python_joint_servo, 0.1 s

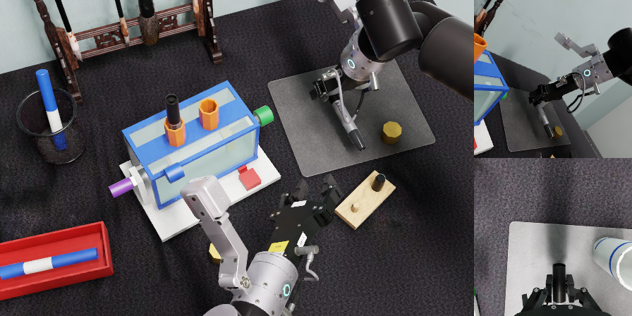R joints 71 32 -81 -56 111 55 -34, 602 -250 50, 32 4 -95, 7 -100 -2, 17. L joints -18 19 63 -100 -69 -5 26, 419 -143 115, 72 -66 -24, -38 -65 66, 38. Camera 119 59 840, 46 -14 -88, -29 -96 0
right.servo_j([1.242, 0.561, -1.418, -0.983, 1.941, 0.960, -0.593])
right.gripper.move(0.017)
left.servo_j([-0.317, 0.328, 1.102, -1.739, -1.199, -0.095, 0.449])
left.gripper.move(0.038)

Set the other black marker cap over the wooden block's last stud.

right.servo_j([1.174, 0.735, -1.326, -1.297, 2.107, 0.768, -0.747])
right.gripper.move(0.000)
left.servo_j([-0.169, 0.364, 1.023, -1.796, -1.300, -0.277, 0.340])
